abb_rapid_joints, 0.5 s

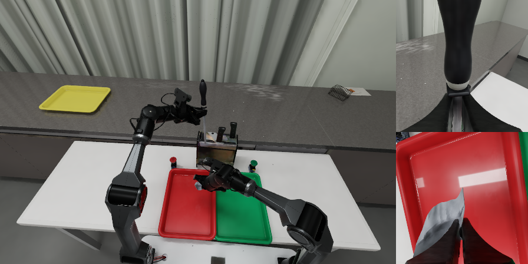R joints 53 104 -85 -1 52 68, 268 62 148, 26 33 -91, -15 -91 -37, 0. L joints -5 103 -112 -65 59 51, 448 84 428, 55 -79 -26, -79 -60 14, 10. Camera -120 74 894, 69 3 -72, 6 -100 1
T_ROB_R: MoveAbsJ [53.4,104.0,-85.1,-1.2,51.6,68.5], vmax, fine, tool0;
T_ROB_R: g_MoveTo 0.4;
T_ROB_L: MoveAbsJ [-5.2,103.1,-112.4,-65.1,58.5,50.8], vmax, fine, tool0;
T_ROB_L: g_MoveTo 9.7;

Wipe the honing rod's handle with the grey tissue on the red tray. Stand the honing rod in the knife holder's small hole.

T_ROB_R: MoveAbsJ [60.2,116.5,-93.2,-13.2,56.5,70.9], vmax, fine, tool0;
T_ROB_R: g_MoveTo 0.0;
T_ROB_L: MoveAbsJ [-5.5,120.1,-139.9,-67.9,63.4,56.3], vmax, fine, tool0;
T_ROB_L: g_MoveTo 0.0;
